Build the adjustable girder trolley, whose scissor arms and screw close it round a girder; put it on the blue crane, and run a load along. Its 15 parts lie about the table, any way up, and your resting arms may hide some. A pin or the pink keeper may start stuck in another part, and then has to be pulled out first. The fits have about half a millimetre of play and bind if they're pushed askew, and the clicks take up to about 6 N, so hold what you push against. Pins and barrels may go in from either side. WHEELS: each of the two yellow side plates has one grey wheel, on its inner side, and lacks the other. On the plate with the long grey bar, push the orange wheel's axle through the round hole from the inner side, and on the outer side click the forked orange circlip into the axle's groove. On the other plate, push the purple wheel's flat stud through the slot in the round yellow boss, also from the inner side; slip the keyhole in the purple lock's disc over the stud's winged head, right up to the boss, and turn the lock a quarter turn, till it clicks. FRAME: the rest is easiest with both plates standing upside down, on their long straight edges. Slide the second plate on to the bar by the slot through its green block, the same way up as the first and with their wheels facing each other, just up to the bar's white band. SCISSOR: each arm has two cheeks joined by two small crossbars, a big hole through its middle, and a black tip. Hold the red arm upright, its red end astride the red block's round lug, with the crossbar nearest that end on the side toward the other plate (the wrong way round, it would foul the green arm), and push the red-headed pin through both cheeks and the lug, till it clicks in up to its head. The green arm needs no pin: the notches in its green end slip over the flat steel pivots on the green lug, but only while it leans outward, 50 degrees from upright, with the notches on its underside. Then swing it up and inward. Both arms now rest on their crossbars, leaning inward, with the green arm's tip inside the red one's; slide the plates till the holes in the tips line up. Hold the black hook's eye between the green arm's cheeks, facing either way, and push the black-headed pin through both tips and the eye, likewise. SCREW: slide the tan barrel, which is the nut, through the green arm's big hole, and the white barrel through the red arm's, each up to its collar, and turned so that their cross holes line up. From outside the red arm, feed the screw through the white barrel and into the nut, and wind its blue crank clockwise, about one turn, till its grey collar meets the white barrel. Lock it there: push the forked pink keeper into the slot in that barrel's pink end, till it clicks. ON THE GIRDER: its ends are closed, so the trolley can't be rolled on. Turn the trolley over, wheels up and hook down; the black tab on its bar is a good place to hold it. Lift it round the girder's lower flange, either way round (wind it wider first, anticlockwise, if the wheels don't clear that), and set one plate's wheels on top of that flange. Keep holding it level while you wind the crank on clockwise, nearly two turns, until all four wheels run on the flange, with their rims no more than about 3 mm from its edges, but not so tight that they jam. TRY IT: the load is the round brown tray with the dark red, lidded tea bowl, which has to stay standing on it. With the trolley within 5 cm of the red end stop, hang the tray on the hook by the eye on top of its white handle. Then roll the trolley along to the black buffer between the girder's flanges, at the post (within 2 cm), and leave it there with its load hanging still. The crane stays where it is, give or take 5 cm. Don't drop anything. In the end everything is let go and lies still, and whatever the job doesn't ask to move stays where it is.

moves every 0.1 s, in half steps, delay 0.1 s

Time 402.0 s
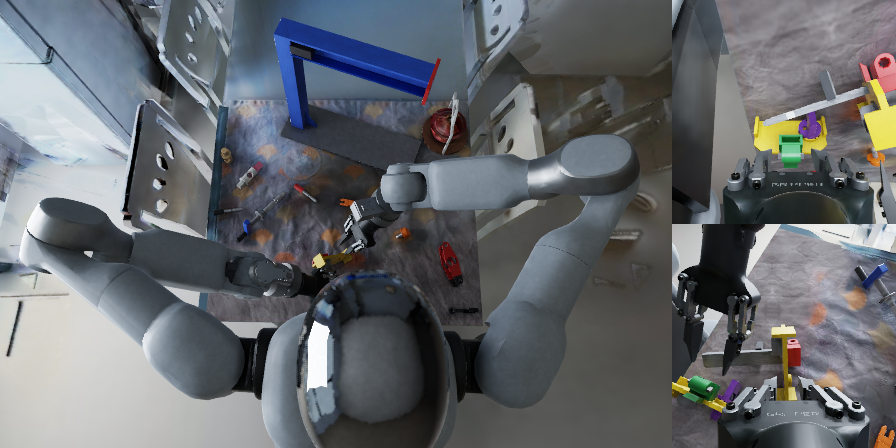C572 R496783324459589479462504592025e603668326 L504788297573568498502501600048e376680304

R492506498500492500500
R496504500
R500502502
hold
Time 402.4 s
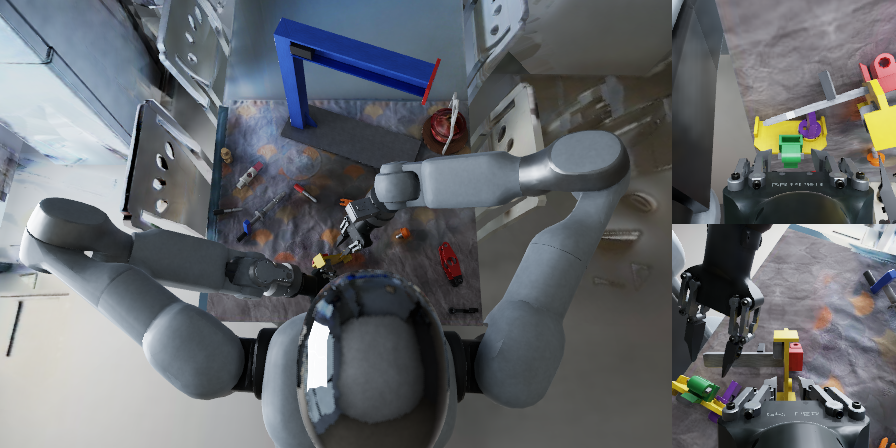C572 R495784324460589477457504590025e600668328 L504788297573568498502501600048e376680304

hold
R492522496
R482542491
R481548485
R483542489
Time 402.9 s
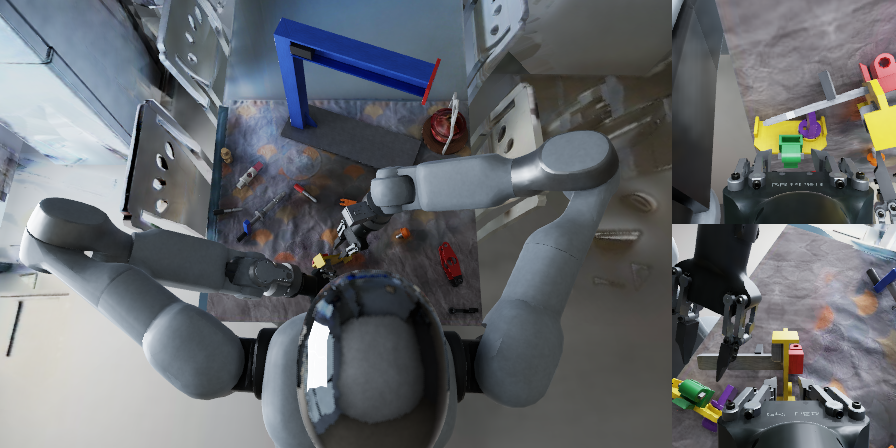C572 R492789323460589477457504590025e598671329 L504788297573568498502501600048e376680304

R490524494
R496512498
R498508500
R498506500500500500474
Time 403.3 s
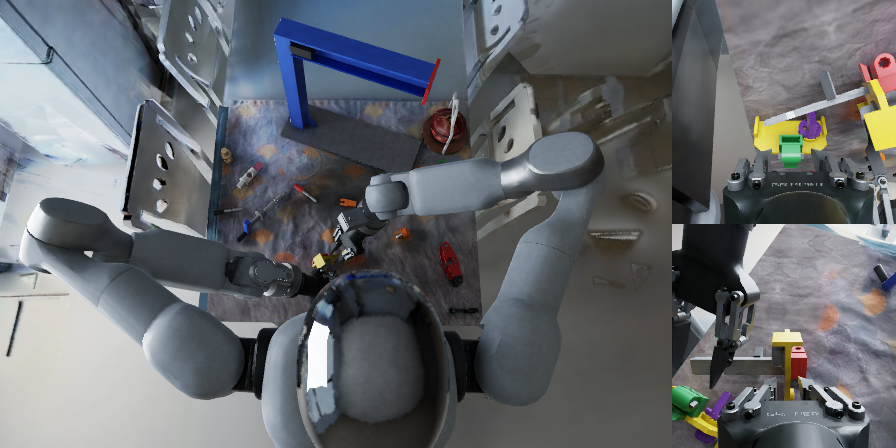C572 R490793321460589477457504590025e595675331 L504788297573568498502501600048e376680304

R500504500500500500474
R500502502500500500485
R500502500500500500495
R502502500500500500495
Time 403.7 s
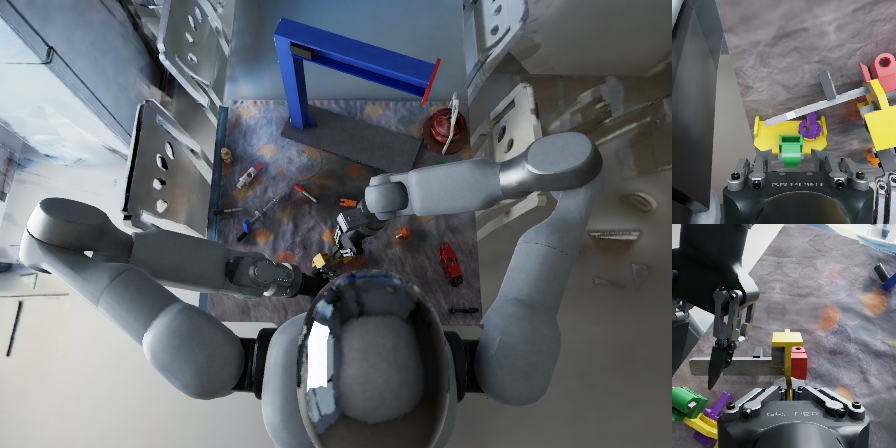C572 R490794321460589477457504590006e595675331 L504788297573568498502501600048e376680304

R502502500500500500495
R502472500
R502442500
R496452504
R496482504
hold
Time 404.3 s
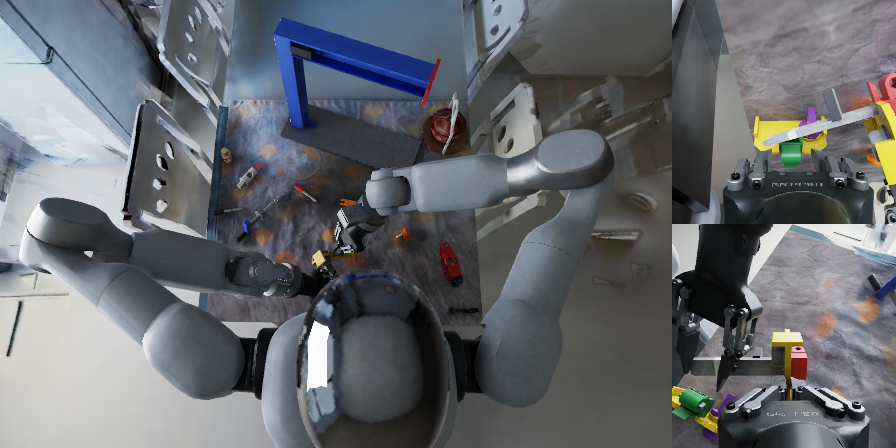C572 R490787322460589477457504590006e597671330 L504788297573568498502501600048e376680304

hold
R499498524498516502495
R498500550494532506495
R503502570494538508495
R505504576494538508495
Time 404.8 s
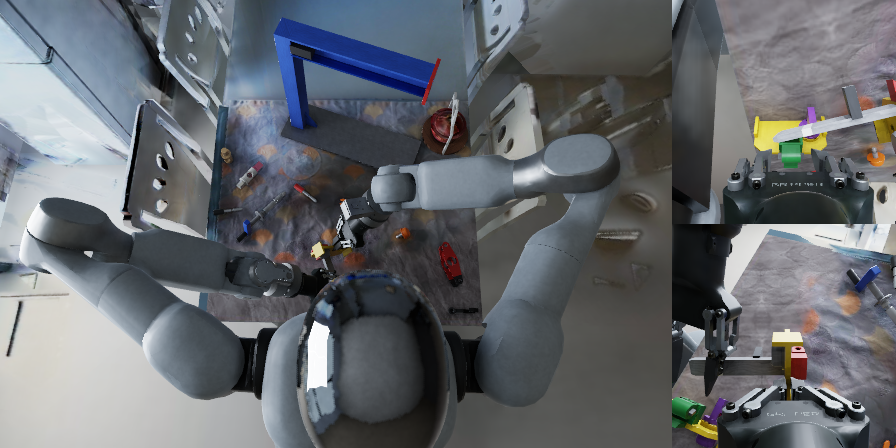C572 R490787328454587481470506595006e600673328 L504788297573568498502501600048e376680304

R507502576494538510495
R510502578494538510495
R507494566491536512495
R500484554489534517495
